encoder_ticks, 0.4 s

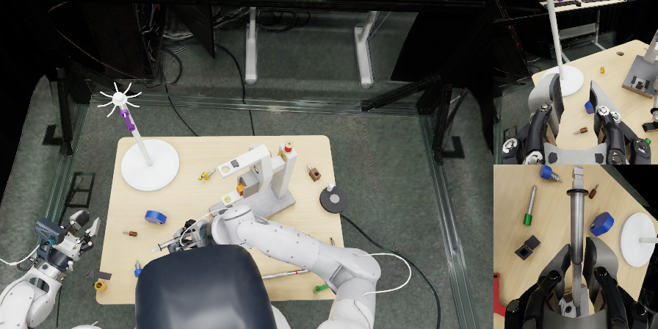R joints -46 -63 22 -111 -61 -43 47, 321 118 160, 7 73 -68, 81 36 47, 14. L joints 158 -39 -123 -124 42 -18 20, 347 339 279, 88 -47 -5, -47 -88 0, 32. Camera 17 -44 1255, 44 -3 -90, -1 -100 2
1530,1330,2303,790,1350,1554,2581,14,3843,1604,643,638,2521,1838,2276,32

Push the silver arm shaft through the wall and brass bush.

1532,1331,2301,790,1349,1554,2580,0,3835,1624,667,662,2553,1818,2304,32
